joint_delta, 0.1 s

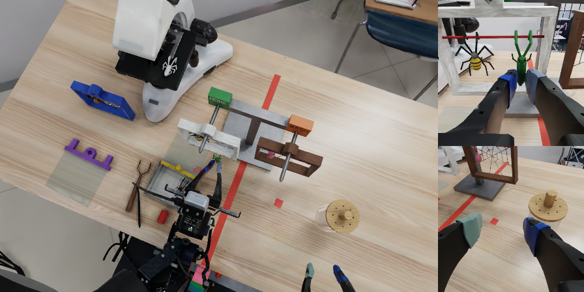R joints -49 58 -18 95 38 -4 53, 178 -207 172, 88 40 -25, 41 -91 -1, 42. L joints 5 4 24 55 -12 25 -53, 294 57 139, 100 3 9, 2 -100 2, 9. Camera 160 -3 820, 25 10 -96, 38 -93 0

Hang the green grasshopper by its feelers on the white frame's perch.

R500500500500500500500499 L464499513465467507485499
